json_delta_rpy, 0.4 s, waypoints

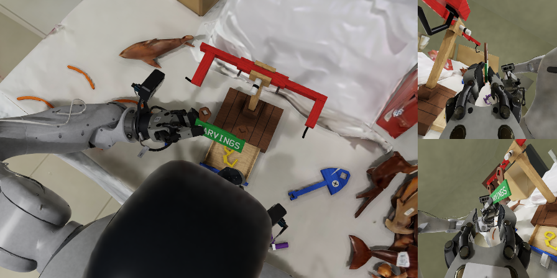R 267 31 240, 63 69 36, 67 -25 -69, 46. L 328 122 242, 36 -82 45, -85 -9 52, 5. Camera 122 -30 1221, 19 12 -97, 54 -84 0

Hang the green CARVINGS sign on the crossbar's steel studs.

{"right": {"position": {"x": 0.7, "y": 0.0, "z": -0.4}, "rotation": {"roll": -0.1, "pitch": -0.3, "yaw": 0.1}}, "left": {"position": {"x": 52.3, "y": -7.6, "z": 13.2}, "rotation": {"roll": 3.5, "pitch": -19.1, "yaw": 0.2}, "grip": 0.00}}
